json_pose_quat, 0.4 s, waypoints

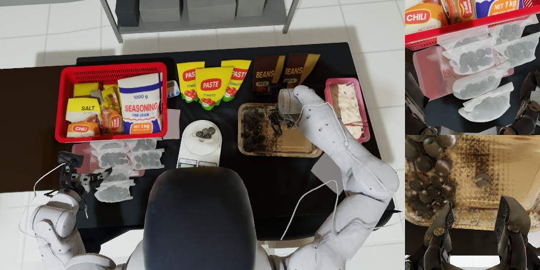R 500 -318 111, 11 0 -99, 0 -100 0, 55. L 355 349 195, 79 -22 -57, -25 -97 3, 120. Camera 75 -24 1262, 32 0 -95, -5 -100 -2
{"right": {"position": [0.500, -0.318, 0.111], "rotation": [0.000, -0.998, 0.000, -0.056], "gripper": 0.055}, "left": {"position": [0.355, 0.349, 0.195], "rotation": [0.071, 0.878, -0.106, 0.461], "gripper": 0.120}}

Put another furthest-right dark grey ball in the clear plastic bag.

{"right": {"position": [0.496, -0.333, 0.066], "rotation": [-0.001, -0.999, 0.001, -0.052]}}
